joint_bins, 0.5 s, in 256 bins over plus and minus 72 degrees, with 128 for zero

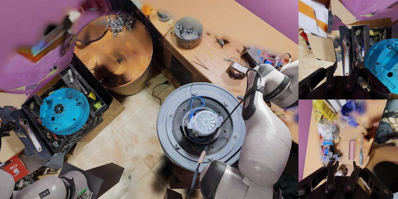R joints -4 58 -11 -60 14 128 75, 812 -432 328, 19 -1 -98, -98 5 -19, 56. L joints 52 35 21 -132 -48 164 55, 99 774 193, 4 6 -100, 86 -52 0, 60. Camera 356 -89 1283, 18 16 -97, 37 -92 -9

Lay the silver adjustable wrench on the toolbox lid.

done
